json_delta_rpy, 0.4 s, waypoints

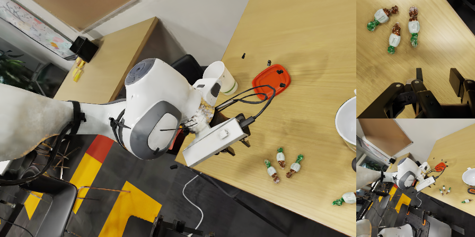R 439 -169 89, -3 -1 -100, -52 85 1, 42. Camera 229 -514 604, 37 71 -60, 26 -70 -67

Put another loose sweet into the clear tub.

{"arm": {"position": {"x": -32.9, "y": -59.3, "z": -39.1}, "rotation": {"roll": 0.8, "pitch": -1.6, "yaw": 0.9}}}
